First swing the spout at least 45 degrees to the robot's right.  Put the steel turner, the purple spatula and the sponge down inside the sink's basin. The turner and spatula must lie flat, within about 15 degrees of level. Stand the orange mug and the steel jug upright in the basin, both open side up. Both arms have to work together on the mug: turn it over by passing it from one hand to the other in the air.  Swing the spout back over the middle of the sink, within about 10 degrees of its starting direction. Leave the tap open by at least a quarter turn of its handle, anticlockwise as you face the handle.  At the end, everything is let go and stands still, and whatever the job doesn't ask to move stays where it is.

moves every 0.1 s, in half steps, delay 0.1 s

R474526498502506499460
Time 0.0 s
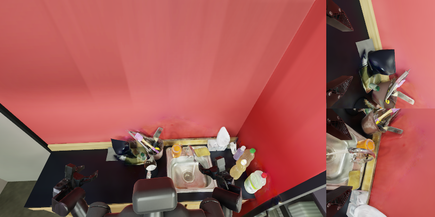C548 R567758363473556579595501532103e561750240 L375762353525560576595501469104e418755254

R448552496504510501460
R427570500502508506464
R436574510501508504478e475484460
R452562532501504502494e510498497
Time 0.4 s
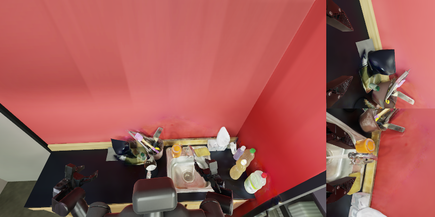C548 R558768366480552583597499524064e555750236 L375762353525560576595501469104e418755254

R468554546
R510530551496488499475
R544516547493478498475
R587504548492474494480e634486572
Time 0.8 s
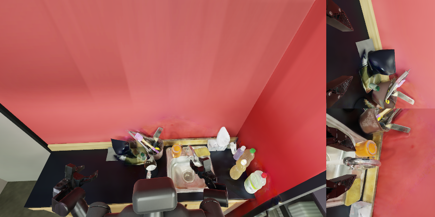C548 R557776373473555579595502532046e564749242 L375762353525560576595501469104e418755254

R598498551491470492492e646470577
R606494561492470488500
R594494571493470490500
R579494582493468492500
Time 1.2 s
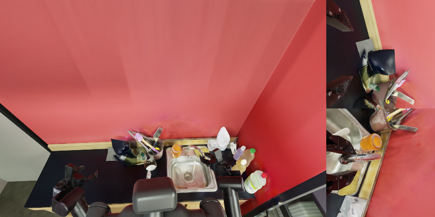C548 R573777384458562567585501553039e587743260 L375762353525560576595501469104e418755254

R568496587491468492500
R553496592493468492500
R543492595493470490500
R528492588495474491500
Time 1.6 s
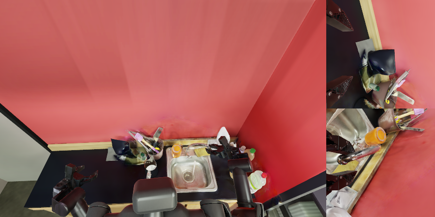C548 R584778400447568551570501571039e598732282 L375762353525560576595501469104e418755254

R519488580498478492500
R526470534499488496505
R534448495500498500505
R535426459502502499523
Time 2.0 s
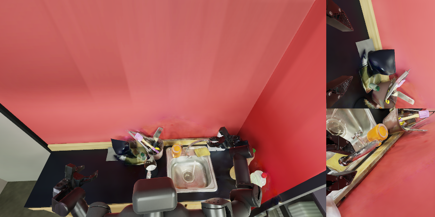C548 R588772408444570544563501578042e601724295 L375762353525560576595501469104e418755254

R526414443502500499521
R500408435502498499515
R481410435503498501506
R475430447
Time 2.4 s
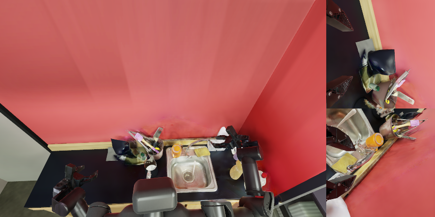C548 R588754396443568545562500578061e607721286 L375762353525560576595501469104e418755254

R485450461
R491476480
R499492492
hold
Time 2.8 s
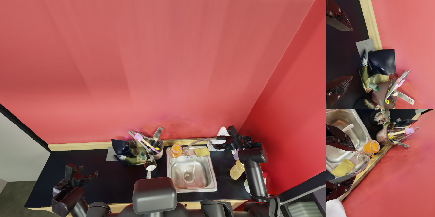C548 R586747391443568545562500578062e610720281 L375762353525560576595501469104e418755254

hold
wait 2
R496500501e501500502
R486504509503498501500e497502505
R473508519507496502500e494506508
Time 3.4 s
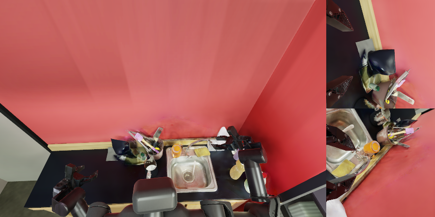C548 R585748392443568546562499579062e609720281 L375762353525560576595501469104e418755254

R457512529509496503500e491510511
R438514535511494507500e488512514
R420514540513494508500e485514518
R408512546518494509500e481518519
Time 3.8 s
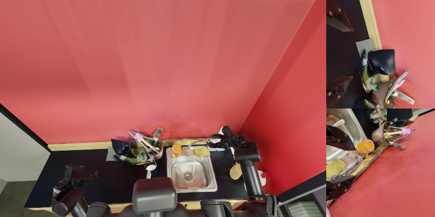C548 R575750399439562549560495580062e607722283 L375762353525560576595501469104e418755254

R394508549519494513500e480520521
R382502550520496517500e476520524
R371496550521498519500e473520528
R359488545521498520500e472520530
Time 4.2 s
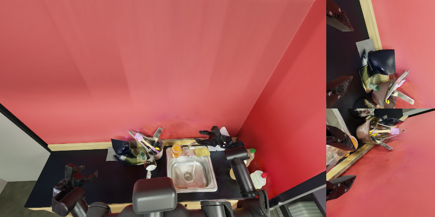C548 R552750409432547557559489580062e603726288 L375762353525560576595501469104e418755254

R356480542521500525500e469518533
R355474538517502528500e467518534
R357470533514506531500e465516536
R360464528513510534500e463514537
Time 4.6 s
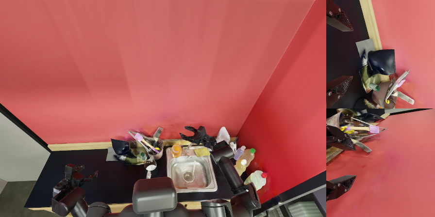C548 R525744418428524564565491576062e597729294 L375762353525560576595501469104e418755254

R368466521508512533500e463514535
R378472514502514533500e461512536
R390476510498516534500e461508536
R401486506493518532500e461506536
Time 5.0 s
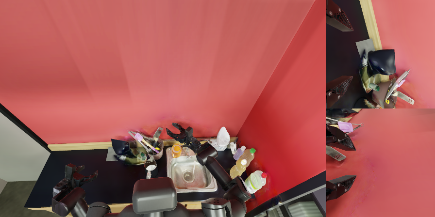C548 R502737423433505574574507567062e590732301 L375762353525560576595501469104e418755254

R413500505488520529500e461504536
R425510501485522526500e461502536
R438528497482522523500e462500533
R447540492479522519500e464498531
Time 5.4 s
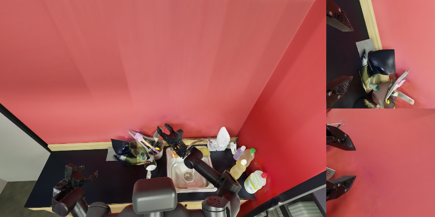C548 R489740424447501585581529551062e582732307 L375762353525560576595501469104e418755254

R458552488475522514500e465496530
R465558482474522510500e467496527
R475562481475522506500e471494526
R482566476475520502500e472494524
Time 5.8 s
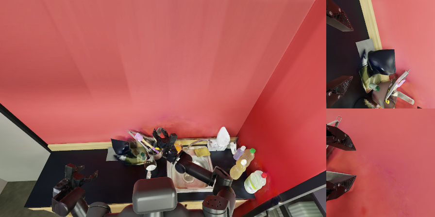C548 R484752421462515591585544528062e576732312 L375762353525560576595501469104e418755254

R490564476477518499500e475492521
R496562474479518498500e477492520
R500556475482516497500e478494517
R501548477484512497500e483494514
